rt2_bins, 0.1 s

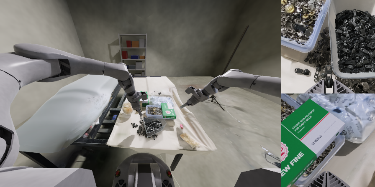R 453 -350 145, 39 29 -87, 59 -81 -1, 0. L 372 26 136, 14 -25 -96, -96 -27 -7, 10. Base. Camera -119 25 621, 87 0 -50, 0 -100 0

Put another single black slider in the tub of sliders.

0 128 128 128 128 128 128 255 119 118 126 124 129 143 255 128 128 128
